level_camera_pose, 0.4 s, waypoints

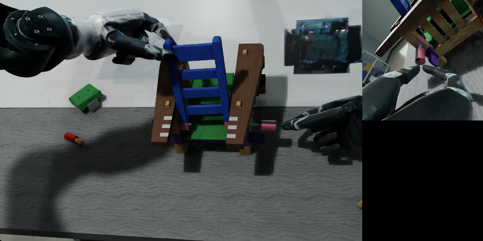R 42 650 485, -98 18 -2, 12 71 70, 3, tips 3 95 171, 6 125 181, -7 91 119, -28 92 121, -46 95 119. L -111 506 538, 84 48 -24, 16 21 97, 13, tips 14 109 162, 16 147 169, 22 103 108, 41 105 108, 58 110 105. Camera 720, -15 77 62, 98 19 0
R510663371402518498512571570003t500500500i500500500m500500500r500500500l500500500 L472626385584548476516521597013t500500500i500500500m500500500r500500500l500500500

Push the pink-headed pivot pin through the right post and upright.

R509663371402518498512571569002 L472627384584548474518521596000
